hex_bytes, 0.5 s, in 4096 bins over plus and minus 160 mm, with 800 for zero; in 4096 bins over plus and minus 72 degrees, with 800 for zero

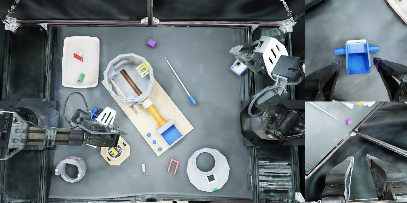R 226 496 173, -58 72 39, -68 -68 26, 24. L -215 815 4, -49 83 27, 49 0 87, 61. Camera 846, 2 99 10, 100 -2 0

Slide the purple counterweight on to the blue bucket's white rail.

8008008008008008009818038017FF80080080001F
